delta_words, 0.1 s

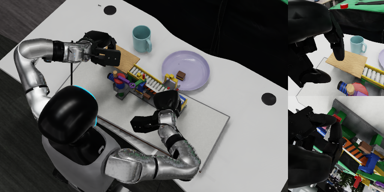R 79 1266 678, 17 97 16, -34 -10 94, 0, tips -7 82 126, -5 91 125, -48 45 62. L -126 1157 823, 14 99 -8, -57 1 -82, 37, tips 5 -65 132, 5 -107 131, -40 -46 63. Camera 1383, 0 86 50, 100 0 0

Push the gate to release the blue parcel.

R right 4 up 19 away 6 tipaway 0t500500500i500500500 L right 0 tipaway 0 open 6t500500500i500501500
